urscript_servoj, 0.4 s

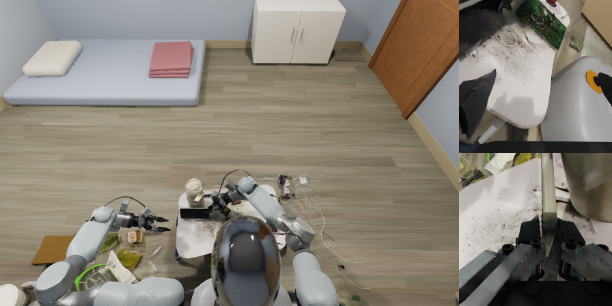R joints -8 82 -29 51 20 -27 -67, 485 168 56, -24 77 -59, 93 1 -36, 11. L joints 20 -10 35 -74 -67 14 80, 369 332 159, 6 -89 -46, -73 -35 58, 91. Camera -69 35 1277, 63 0 -78, 1 -100 0
servoj([-0.1427, 1.4245, -0.5005, 0.8884, 0.3578, -0.4717, -1.1778]) # right
rq_move(225) # right
servoj([0.3531, -0.1768, 0.6152, -1.2948, -1.1616, 0.2493, 1.3946]) # left
rq_move(3) # left

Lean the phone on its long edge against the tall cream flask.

servoj([-0.1359, 1.4358, -0.5122, 0.8472, 0.3574, -0.4480, -1.1766]) # right
rq_move(255) # right
rq_move(1) # left
